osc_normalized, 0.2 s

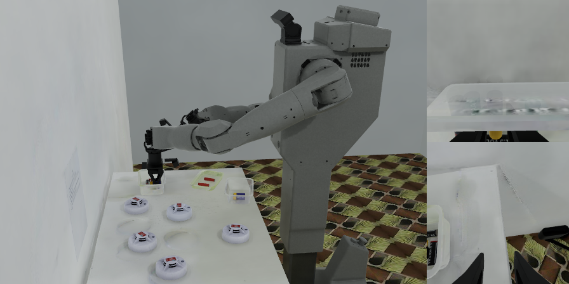R 598 -278 116, 74 -3 -68, -13 -99 -9, 29. L 632 -130 15, 0 0 -100, -2 100 0, 18. Base. Camera 575 1751 884, -10 -93 -34, -99 10 0

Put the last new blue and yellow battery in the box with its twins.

[0.000, 0.000, 0.000, 0.000, 0.000, 0.000, 0.32, 0.000, 0.000, 0.000, 0.000, 0.000, 0.000, 0.83, 0.000, 0.000, 0.000]
